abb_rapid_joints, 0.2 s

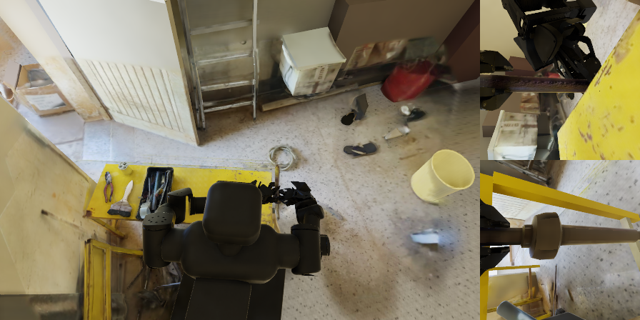R joints -8 -17 0 -49 -160 22 -63, 433 -220 -31, 31 74 -59, -94 34 -7, 22. L joints -38 13 -91 -84 -122 -2 -32, 419 -201 114, 64 -66 -39, 69 72 -8, 20. Camera -172 -31 1370, 51 2 -86, 6 -100 1
T_ROB_R: MoveAbsJ [-8.0,-16.7,0.0,-49.4,-159.7,22.0,-63.3], vmax, fine, tool0;
T_ROB_R: g_MoveTo 21.9;
T_ROB_L: MoveAbsJ [-38.4,12.6,-91.1,-84.0,-122.3,-1.7,-32.2], vmax, fine, tool0;
T_ROB_L: g_MoveTo 20.1;

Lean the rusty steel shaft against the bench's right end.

T_ROB_R: MoveAbsJ [-8.5,-16.8,-0.6,-48.9,-160.2,22.9,-62.7], vmax, fine, tool0;
T_ROB_R: g_MoveTo 0.0;
T_ROB_L: MoveAbsJ [-38.5,12.4,-90.7,-83.9,-122.9,-0.6,-32.3], vmax, fine, tool0;
T_ROB_L: g_MoveTo 0.0;
